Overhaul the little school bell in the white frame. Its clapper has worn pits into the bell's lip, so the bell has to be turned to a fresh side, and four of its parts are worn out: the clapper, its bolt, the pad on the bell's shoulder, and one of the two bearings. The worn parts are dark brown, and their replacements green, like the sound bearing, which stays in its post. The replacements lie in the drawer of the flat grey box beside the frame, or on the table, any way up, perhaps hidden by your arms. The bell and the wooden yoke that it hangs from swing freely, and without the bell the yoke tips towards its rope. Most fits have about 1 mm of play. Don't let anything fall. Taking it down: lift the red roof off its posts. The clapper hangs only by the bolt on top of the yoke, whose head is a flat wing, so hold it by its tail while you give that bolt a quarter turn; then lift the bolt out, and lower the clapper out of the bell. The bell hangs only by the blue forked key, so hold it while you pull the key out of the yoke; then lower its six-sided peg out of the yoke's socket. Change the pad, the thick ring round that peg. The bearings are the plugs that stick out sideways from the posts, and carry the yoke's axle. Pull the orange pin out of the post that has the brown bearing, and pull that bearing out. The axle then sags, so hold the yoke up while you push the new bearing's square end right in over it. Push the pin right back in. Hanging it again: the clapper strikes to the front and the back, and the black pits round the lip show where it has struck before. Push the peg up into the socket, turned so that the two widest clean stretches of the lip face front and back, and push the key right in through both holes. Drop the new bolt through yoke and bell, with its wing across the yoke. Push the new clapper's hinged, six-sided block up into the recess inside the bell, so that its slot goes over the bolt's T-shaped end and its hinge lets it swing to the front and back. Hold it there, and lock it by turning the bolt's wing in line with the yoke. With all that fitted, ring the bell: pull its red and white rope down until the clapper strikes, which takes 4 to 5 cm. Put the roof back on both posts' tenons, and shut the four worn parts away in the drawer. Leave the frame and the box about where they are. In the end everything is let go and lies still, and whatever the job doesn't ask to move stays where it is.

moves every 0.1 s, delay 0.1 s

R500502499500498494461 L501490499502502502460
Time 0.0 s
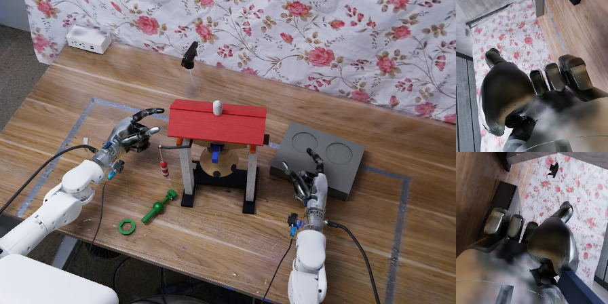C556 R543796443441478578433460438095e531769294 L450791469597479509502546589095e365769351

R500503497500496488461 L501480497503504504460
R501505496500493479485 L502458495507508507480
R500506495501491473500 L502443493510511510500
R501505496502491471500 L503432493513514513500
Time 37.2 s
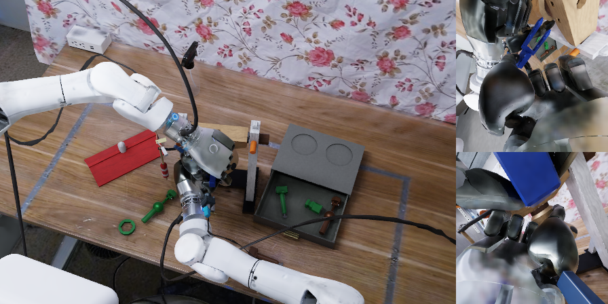C556 R493770435563477574573487433059e549743320 L489761406502599510599499488012e374697398

R500531501
R500536496498497499490 L494505494
R500538492498495499490 L489510488499501500491
R502537482497490499490 L472523481498501501491
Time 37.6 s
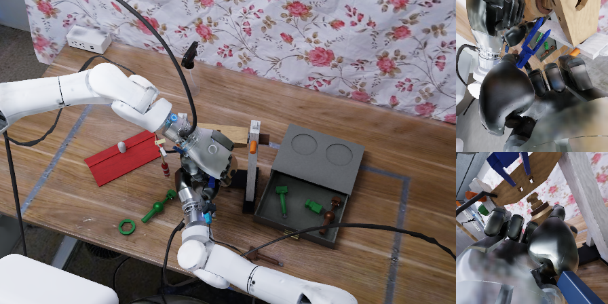C556 R492780435561477576575487435059e548746319 L488762405503599510599499488012e372698398

R502534475496486499490 L459531479496501501491
R504532470496483499490 L449537482495500501491
R502529470496481500490 L446538488495500501491
R502528471496478500490 L445538493495499501491
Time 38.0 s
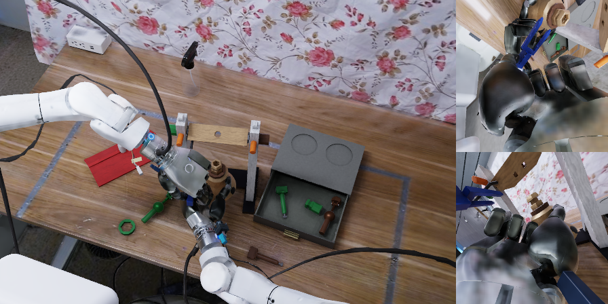C556 R491792426543480588587484454059e554744310 L473773398502600507599499487012e360702393

R502528472497475500490 L445537496495499501491
R504529476498477500490 L444537499496499502491
R507532480498481499490e498500507 L445538501496499502491
R506533489499490499490e491508513 L446538505497500501491e476515479
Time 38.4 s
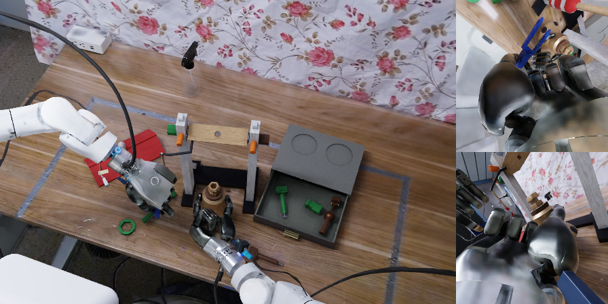C556 R490802415512483598598484485059e558740305 L452787398501600502599500487012e347707385

R504534496499496499490 L446538507497500500491e480515480
R501526498 L447538508497499500491
R501520498 L447539509
R502509499 L450538515499500499491
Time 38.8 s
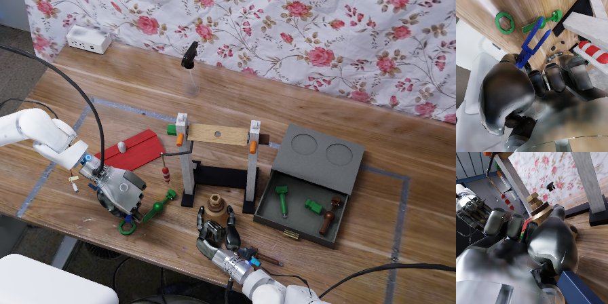C556 R491812413505483598598483492059e554744309 L432802402501600500599499486012e340712379

R501504500 L452538518500501498491
Re499497508 L460536520502501498491
Re499496510 L467534520503501498491
L481532512
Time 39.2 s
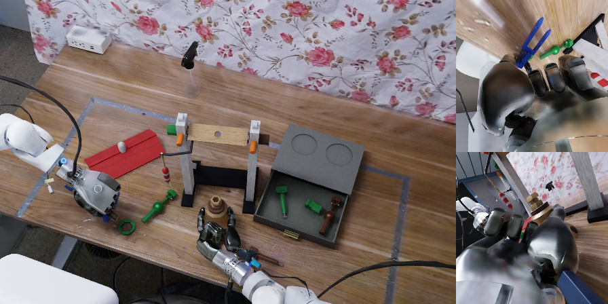C556 R491814414505483598598483492059e553745311 L414816410504600503599497484012e338715376

R501502499 L492531503
L500523497
L501516497
Re499496508 L501508498
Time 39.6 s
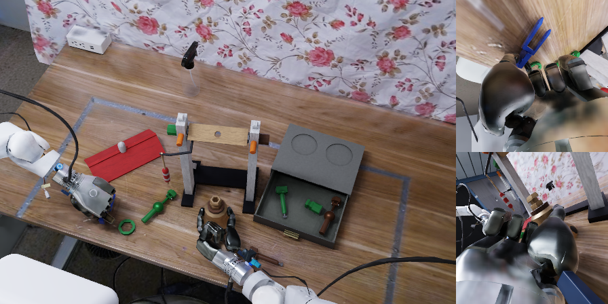C556 R491814413505484599598483492059e553744312 L411826413504600504599497484012e341719377

Re499497507 L501504498
L501501498
hold
hold
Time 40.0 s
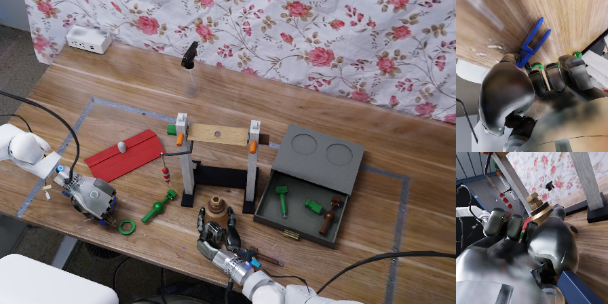C556 R491814414505484599598483492059e553743313 L411827412504600504599496484012e341720378

hold
hold
hold
hold
R500500500500500500523 L500500500500500500519
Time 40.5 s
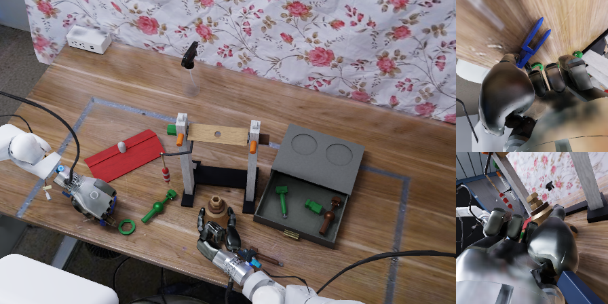C556 R491814414505484598598483492059e553743313 L411827412504600504599496484012e341720378

R500500500500500500523 L500500500500500500519
R500500500500500500515 L500500500500500500513
hold
hold
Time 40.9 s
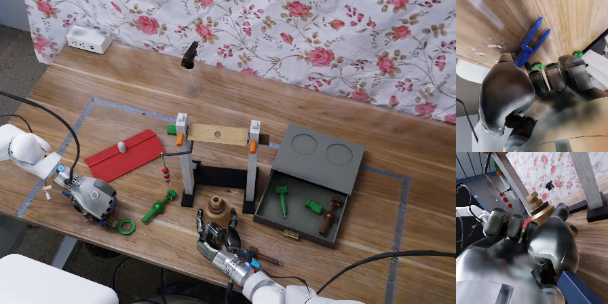C556 R491814413505484599598483492077e553743313 L411827412504600504599496484026e341720377

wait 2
R502497492 L500491500
R503496483 L500481500
R506495471 L502471503501500499500
R506494465 L503467504502501499500
